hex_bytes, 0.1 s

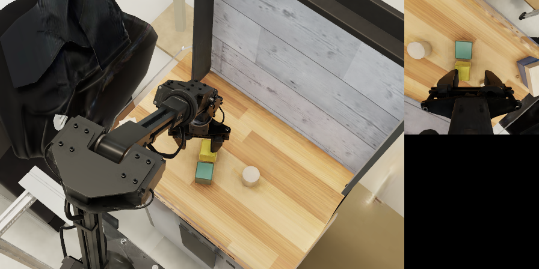R -6 823 330, -1 100 -4, -100 -1 8, 42. Camera 882, 0 92 39, 100 0 0

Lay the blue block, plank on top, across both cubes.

7E888E7C580982077233D
